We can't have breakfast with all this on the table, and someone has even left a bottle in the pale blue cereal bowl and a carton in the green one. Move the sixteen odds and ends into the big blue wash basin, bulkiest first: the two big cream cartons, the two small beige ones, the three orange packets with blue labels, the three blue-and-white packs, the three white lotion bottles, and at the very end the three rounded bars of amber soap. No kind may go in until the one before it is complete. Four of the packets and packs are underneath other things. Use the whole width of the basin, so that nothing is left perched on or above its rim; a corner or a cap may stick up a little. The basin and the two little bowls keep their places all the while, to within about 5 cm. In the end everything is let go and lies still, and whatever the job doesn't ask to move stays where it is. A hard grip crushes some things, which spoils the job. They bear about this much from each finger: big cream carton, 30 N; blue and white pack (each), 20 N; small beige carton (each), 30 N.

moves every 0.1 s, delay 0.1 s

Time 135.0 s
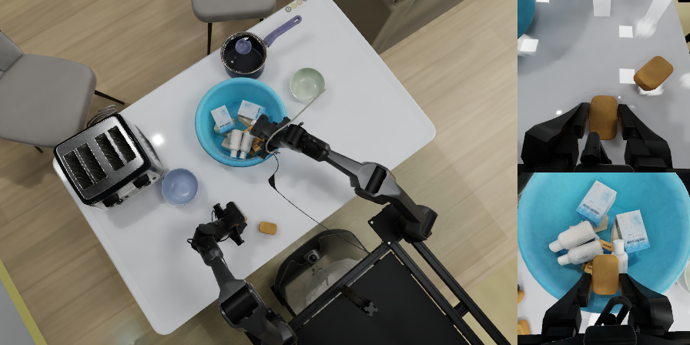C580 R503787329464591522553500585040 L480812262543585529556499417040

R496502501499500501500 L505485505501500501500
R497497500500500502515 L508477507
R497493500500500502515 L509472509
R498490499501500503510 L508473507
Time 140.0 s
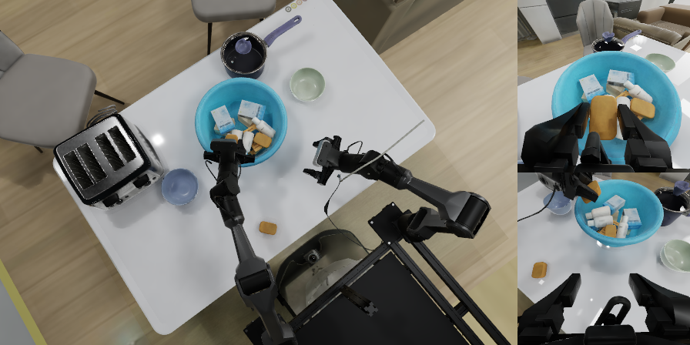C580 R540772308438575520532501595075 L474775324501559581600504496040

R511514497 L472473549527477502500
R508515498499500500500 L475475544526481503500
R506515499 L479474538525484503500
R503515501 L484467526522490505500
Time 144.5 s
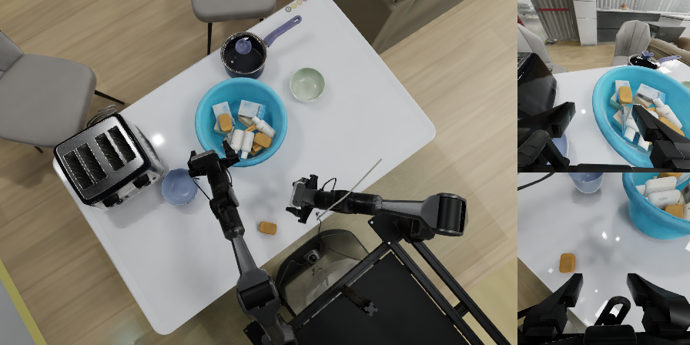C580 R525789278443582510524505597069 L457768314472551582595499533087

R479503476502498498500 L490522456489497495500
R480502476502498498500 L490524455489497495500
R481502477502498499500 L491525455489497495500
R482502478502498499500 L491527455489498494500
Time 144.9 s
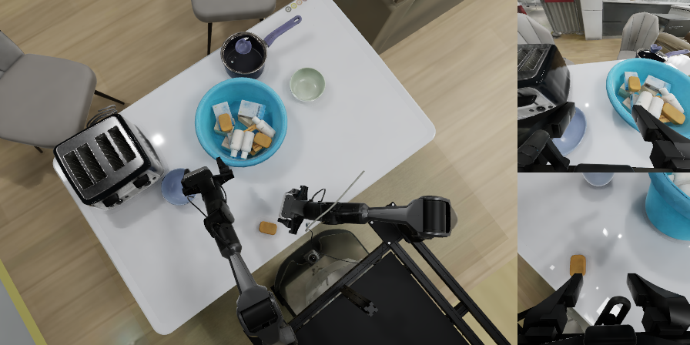C580 R518793269446584508523505597069 L453767299470556577593500537087

R482501479502498499500 L492528455488498494500
R483500479503498499500 L493529455488498493500
R485499482503498499500 L493529455488498493500
R486498484503498499500 L494530455488498493500
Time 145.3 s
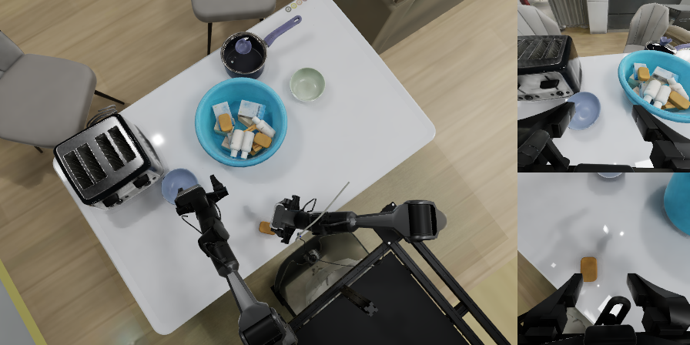C580 R513798262449586507522505597069 L449766285467561573591501540087

R487497486503498499500 L494531456488498492500
R489496488503498500500 L495532457489498492500
R491494490504498500500 L496533460489498491500
R493493493504498500500 L498533465490499491500
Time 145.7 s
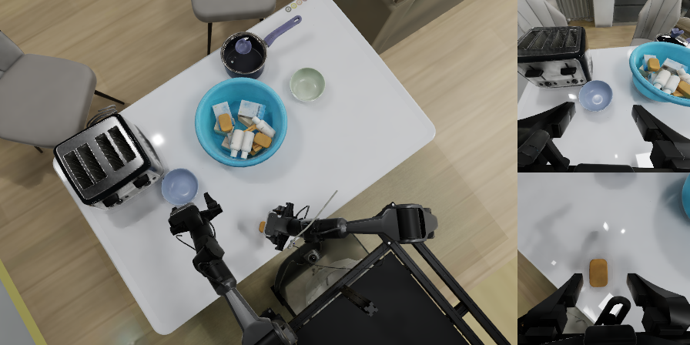C580 R509802257452587506522505597069 L445766270465565568590502544087

R494491495504498501500 L500532471490499491500
R496488498504498501500 L503532482491500491500
R497488499504499501500 L504533486492501491500
R497488500504499501500 L504534486492501491500
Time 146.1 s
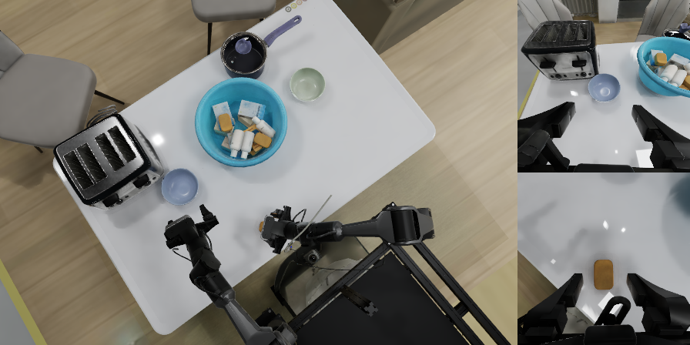C580 R508804254453588506521504598069 L442766262464567565588503546087

R497488500504499502500 L504534485491501491500
R498487500504498502500 L505533487492500490500
R498486500504498502500 L506533489492501490500
R497486500503498502500 L505533489492501490500
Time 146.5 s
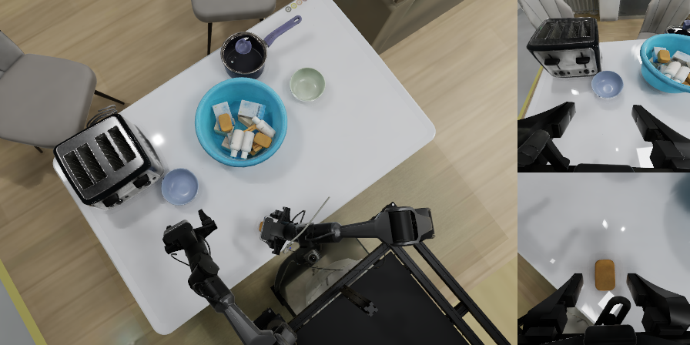C580 R507805254454589507522504598069 L441766258463568564588503547087

R497486500503498502500 L505534489492501491500
R497487501504498502500 L506534490493501491500
R498486501503499502500 L507533493493501490500
R498485501503499502500 L507532497493501490500
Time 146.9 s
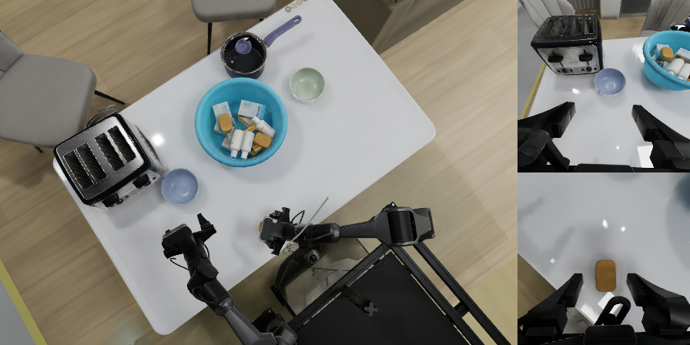C580 R507805253454589507522504598069 L441766255463569562588504548087

R498484501504498502500 L507532499494501490500
R498484501503498502500 L507532499494501490500
R499484501503498502500 L507531499494501491500
R499485502503499502500 L507531499494501490500
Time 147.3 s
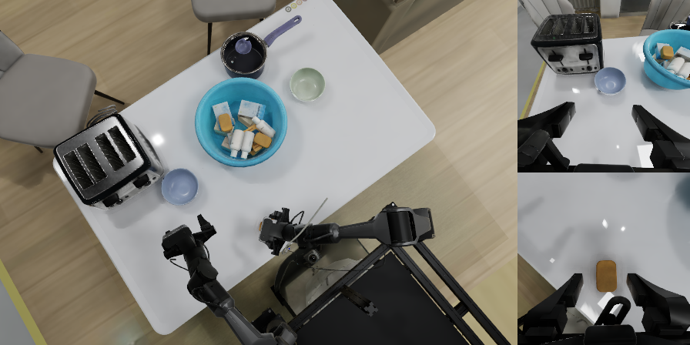C580 R507805253455589507521503598069 L441766255463569562588504547087

R499487501502499502500 L506529499495501491500
R499490501 L505522499496501494500
R499495500 L503512500498500496500
L501505500
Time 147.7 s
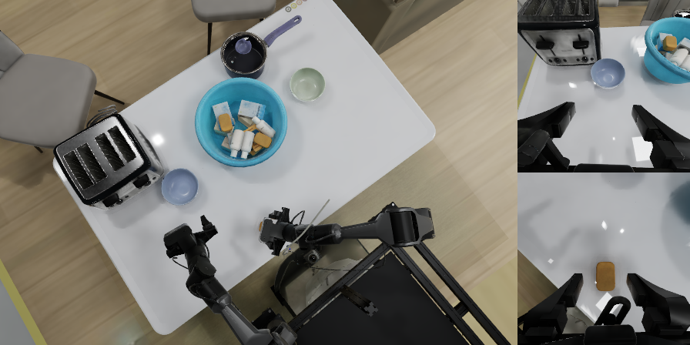C580 R506802253453588508520502598069 L442773254469574559588500547087

hold
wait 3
R498510502
R496520503
R494527503
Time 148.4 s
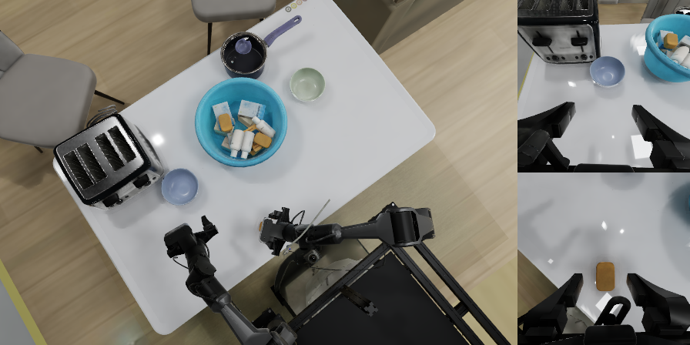C580 R506802253453588508520502598069 L443774254470575559589499546087

R493532502
R495529503500501499494
R497523504500501499494
R499515504500501500488
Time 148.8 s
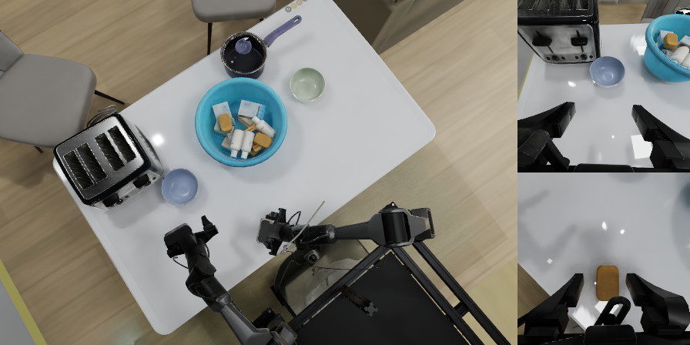C580 R504809253453588508519501598065 L443774254470575559589499546087

R499510503499501500488
R500508503499501500488
R501508503499501499488
R501507503499501499488
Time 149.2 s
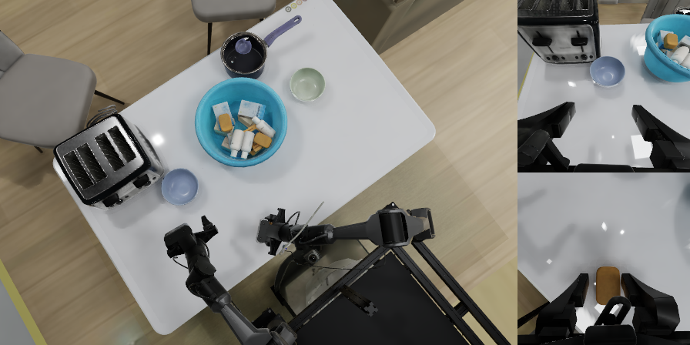C580 R504811253452587508519501598047 L443774254470575559589499546087

R501507503499501499488
R501506502499501500488
R501505501499501500490
R502505501499501499494
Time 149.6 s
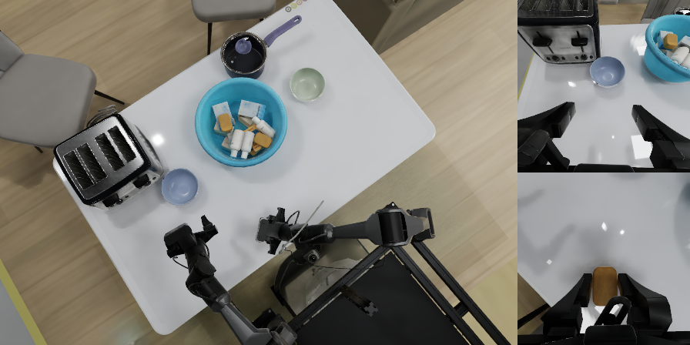C580 R503811254452587508519501598038 L443774254470575559589499546087

R503505501500501499494
R501495502500501500494
R499485504500501500504
R498472506
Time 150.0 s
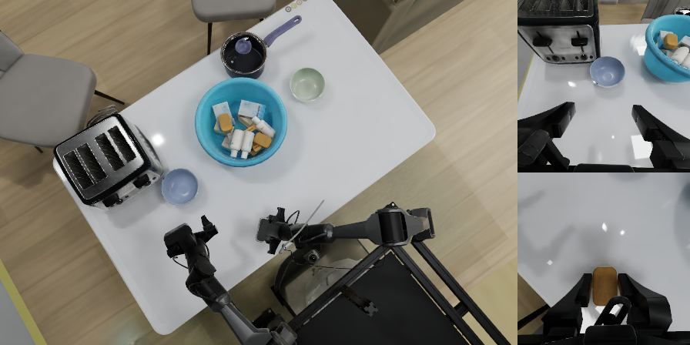C580 R503811254451587508520502598038 L443774254470575559589499546087

R496461508500500501500
R493454509500500501500
R491453509
R494465506
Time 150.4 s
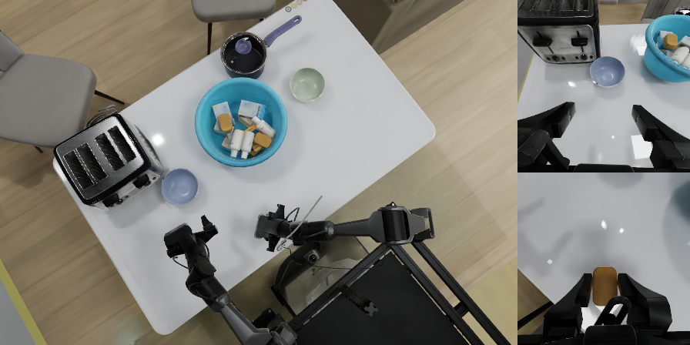C580 R502805257454588508521502598038 L443774254470575559589499546087

R497476503
R498482500
R498483499
R497483499
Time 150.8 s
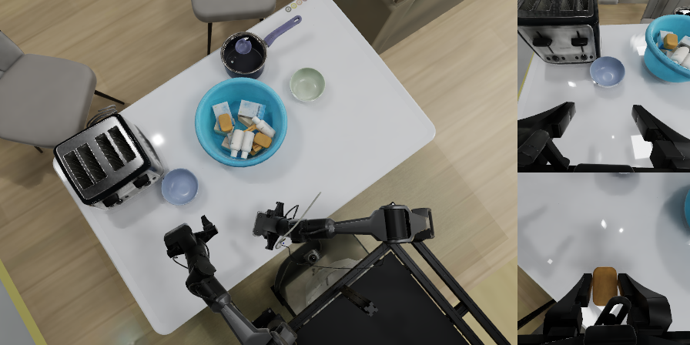C580 R502801258455589508521502598038 L443774254470575559589499546087

R497485499
R498490499
R499496499
hold
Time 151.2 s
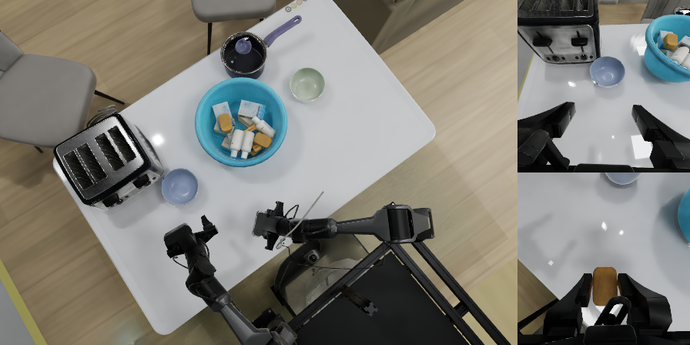C580 R501797258452588508521502598038 L443774254470575559589499546087

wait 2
R498492513501501501500
R497485526502503503500
R497486525502504503500
R497483531503505504500
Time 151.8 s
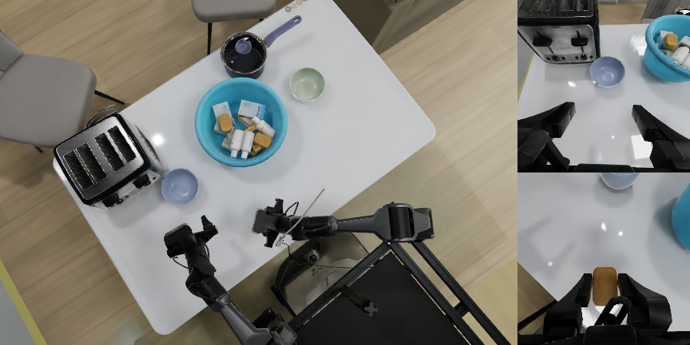C580 R500795261451587509522502598038 L443774254470575559589499546087

R497481534503505505500
R497478540504505506500
R497482533503504505500
R496482533504504505500
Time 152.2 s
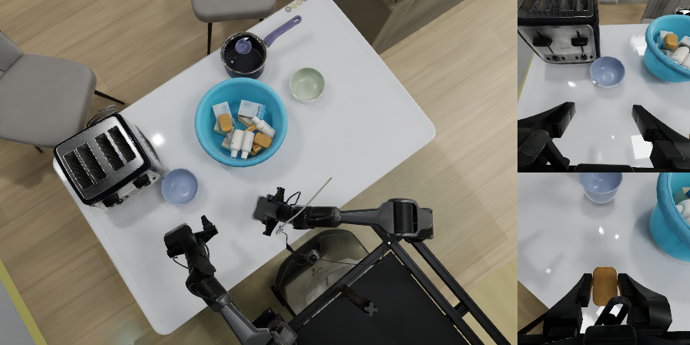C580 R500790271448585514528501596038 L443774254470575559589499546087

R495480535504504506500
R495477540505505507500
R496480534504503506500
R495480535504503506500
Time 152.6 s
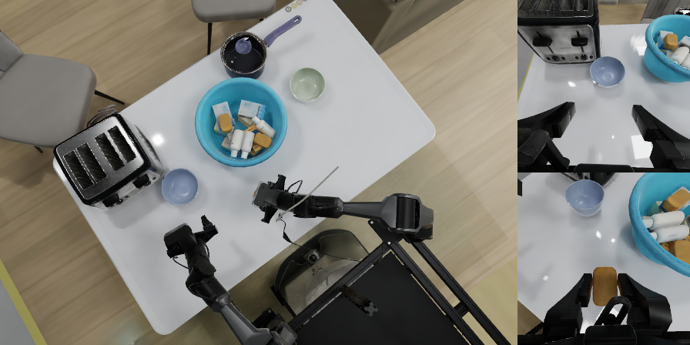C580 R499785281446582519533500594038 L443774254470575559589499546087

R494478536505504507500
R494476540504505508500
R494481532503504506500
R494480534504504507500
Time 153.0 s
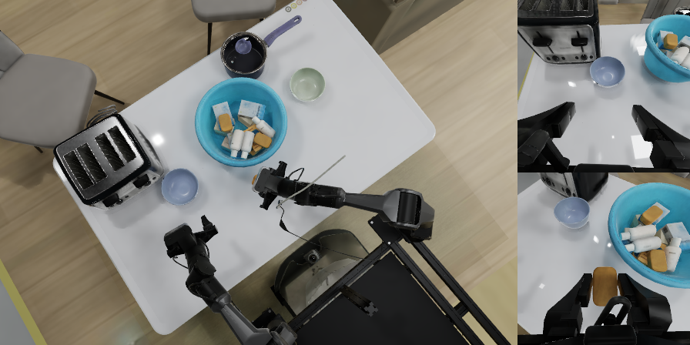C580 R498779292443578524537499593038 L443774254470575559589499546087

R493481537504504507500
R494482541504505507500
R494487533504504506500
R493491534503504506500
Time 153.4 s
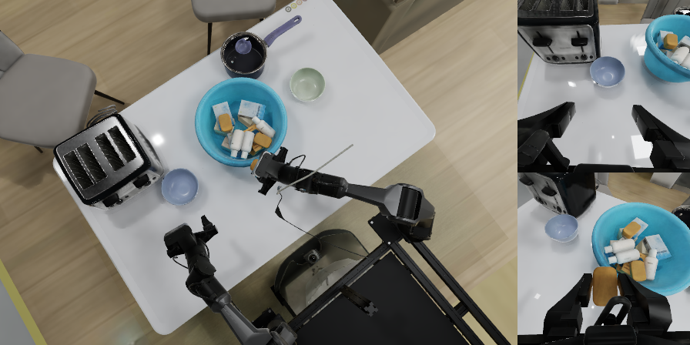C580 R497773304440574530542498591038 L443774254470575559589499546087

R491492537503504507500
R490491545504504508500
R491492535504503507500
R491493535504503508500
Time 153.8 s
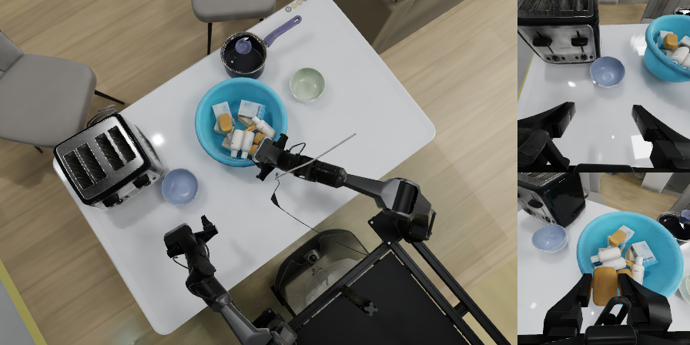C580 R496771315439571535547498588038 L443774254470575559589499546087

R490494538504504509500
R489493545505504510500
R491494536504503508500
R491494536504503509500
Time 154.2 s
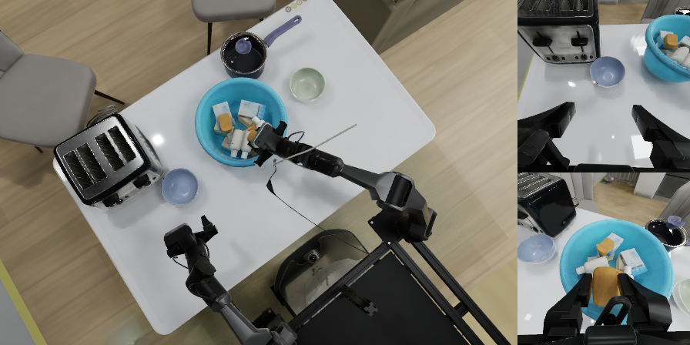C580 R495772327437567539551498586038 L443774254470575559589499546087

R490493538504504510500
R488492544505504511500
R491492535505503510500
R491494536505503510500
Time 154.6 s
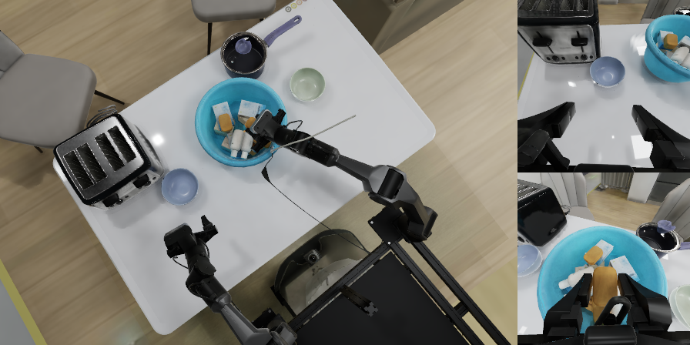C580 R493774338436563544555498583038 L443774254470575559589499546087

R489495538505504510500
R488494537505503510500
R489499535505503510500
R489500530504502509500
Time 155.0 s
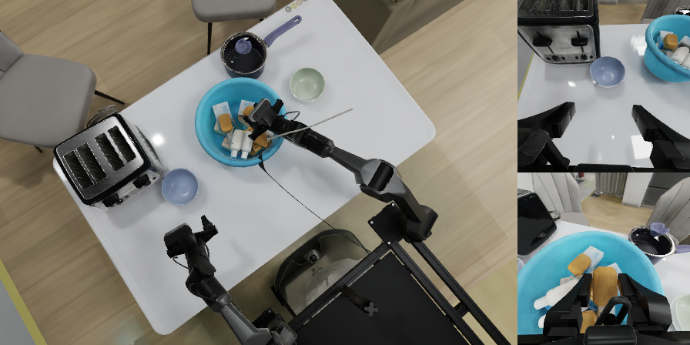C580 R491778349435559548559499581038 L443774254470575559589499546087

R490498523504502509500
R490497517504501507500
R490495512504500507500
R491495510503500506500
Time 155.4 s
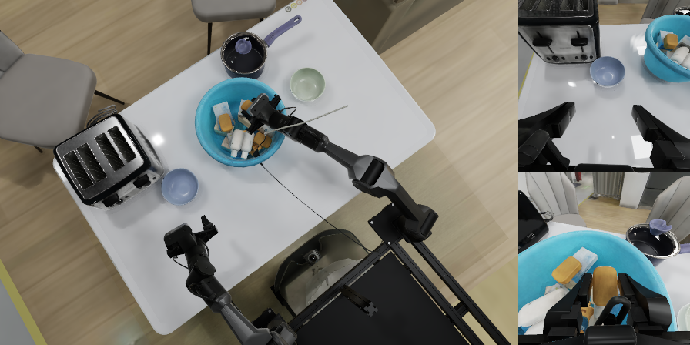C580 R489784355435557550560500580038 L443774254470575559589499546087

R492493509503500506500
R493490508503500506500
R495489506503500506500
R496491506503500505500
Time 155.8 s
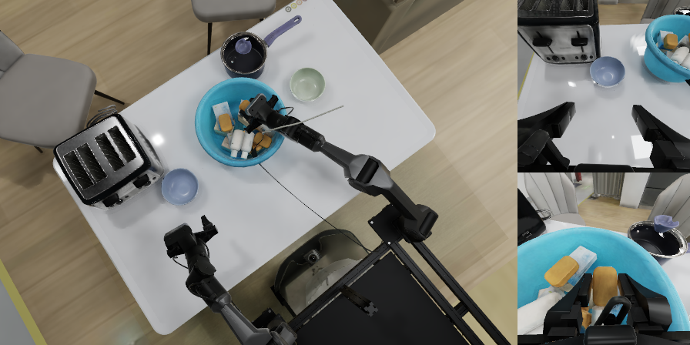C580 R487787356435557550560500580038 L443774254470575559589499546087

R495492506503500505500
R495493506502500505500
R496493505502500505518
R497493505502500504517
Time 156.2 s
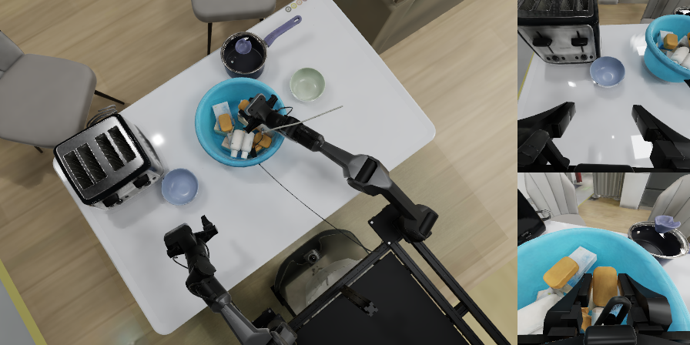C580 R486788357434557550560500580041 L443774254470575559589499546087

R497492505502500504511
R498488505502500505500
R498485504503500505500
R498483504503501505500
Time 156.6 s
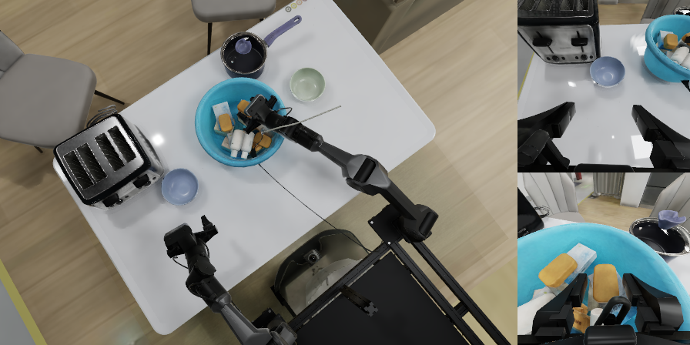C580 R486791357435557549560500580055 L443774254470575559589499546087

R498485503502501505500
R499487502502500504500
R499489502502500502500
R500493501
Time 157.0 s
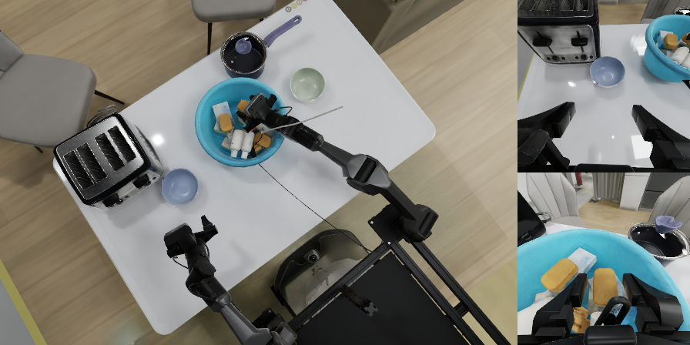C580 R486788358433554550560501580055 L443774254470575559589499546087

R500498500
hold
hold
R504490496
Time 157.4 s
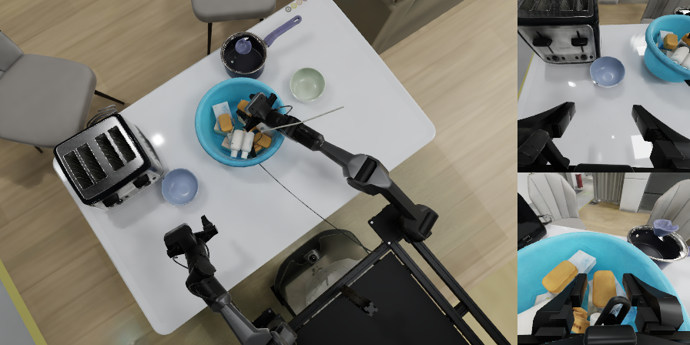C580 R486787358432553551560500580055 L443774254470575559589499546087

R509481492
R518477484499498499533
R524478477498497497533
R521484478498496498520
